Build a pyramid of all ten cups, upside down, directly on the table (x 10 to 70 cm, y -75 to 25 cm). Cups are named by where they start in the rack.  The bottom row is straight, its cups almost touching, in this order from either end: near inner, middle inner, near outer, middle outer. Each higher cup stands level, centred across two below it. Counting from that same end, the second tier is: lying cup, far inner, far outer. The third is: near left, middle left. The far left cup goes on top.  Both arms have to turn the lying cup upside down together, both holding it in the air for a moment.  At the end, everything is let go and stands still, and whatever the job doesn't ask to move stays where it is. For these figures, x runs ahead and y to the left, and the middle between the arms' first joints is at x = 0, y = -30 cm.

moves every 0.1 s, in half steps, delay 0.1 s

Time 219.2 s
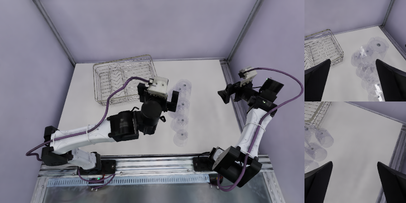C559 R586665371458534584589500545090 L509632348531509595595500469089

hold
hold
hold
hold
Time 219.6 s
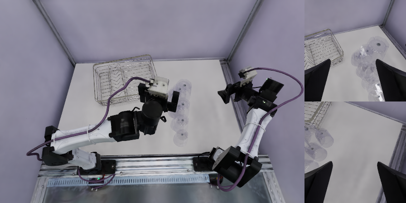C559 R586665371458534584589500545090 L509633348530509595595500469089

hold
hold
hold
hold
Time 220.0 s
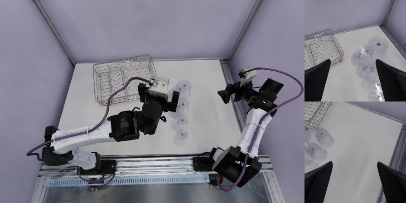C559 R586665371458534584589500545090 L509633348530509595595500469089

hold
hold
hold
hold
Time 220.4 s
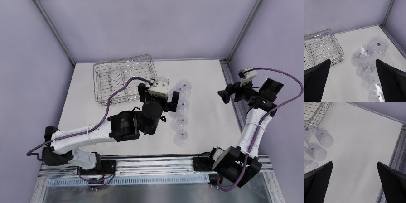C559 R586665371458534584589500545090 L509633348530509595595500469089

done
